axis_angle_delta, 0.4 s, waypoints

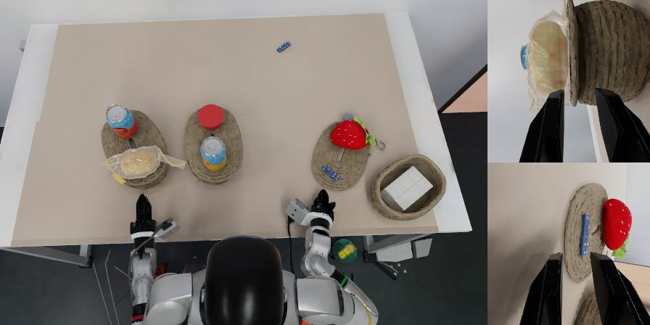R 268 -212 35, 88 -19 -44, 40 -22 89, 22. L 233 263 85, 99 13 -1, -1 -1 -100, 24. Camera -1 7 949, 37 0 -93, 2 -100 1

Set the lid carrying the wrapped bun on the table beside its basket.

right position: 0.0 0.0 0.0; rotation: 0.30 -0.95 0.02 0.1; gripper: 2.3
left position: 4.7 0.5 0.0; rotation: 0.04 -0.95 -0.32 0.3; gripper: 2.4
